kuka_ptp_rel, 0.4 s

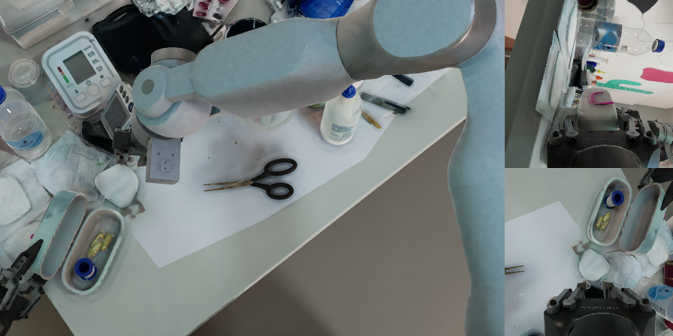R joints -145 -78 80 86 15 0 -35, 510 44 102, 16 30 -94, 41 85 34, 25. L joints 41 -32 53 -62 -130 34 67, 449 220 72, 52 -85 3, 13 12 98, 62. Camera 101 34 1262, 26 -13 -96, -44 -90 0

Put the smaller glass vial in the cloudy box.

R: PTP_REL {A1 -1.38, A2 0.59, A3 -0.98, A4 -0.41, A5 -7.13, A6 0.91, A7 1.98}
R: GRIP(26.1)
L: GRIP(20.5)
